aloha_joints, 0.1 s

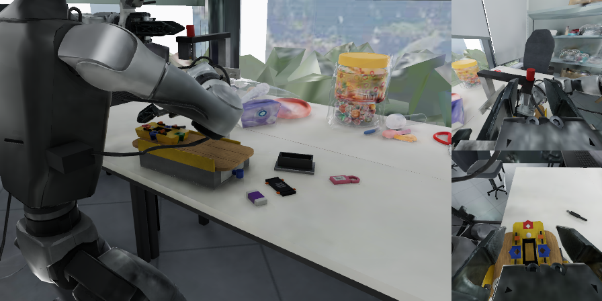R joints -59 -37 47 -11 38 37 46, 243 60 102, -9 84 -54, 100 9 -1, 82. L joints -55 67 -26 -44 -93 21 5, 240 -30 302, 38 -93 1, -93 -38 2, 41. Camera -289 -607 359, 71 59 -38, 64 -77 0
[-0.961, 1.177, -0.451, -0.765, -1.616, 0.358, 0.091, 0.48, -1.022, -0.653, 0.821, -0.193, 0.655, 0.652, 0.800, 0.95]

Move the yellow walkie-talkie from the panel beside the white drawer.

[-0.961, 1.177, -0.451, -0.765, -1.616, 0.358, 0.091, 0.49, -1.004, -0.616, 0.851, -0.157, 0.615, 0.613, 0.795, 0.89]
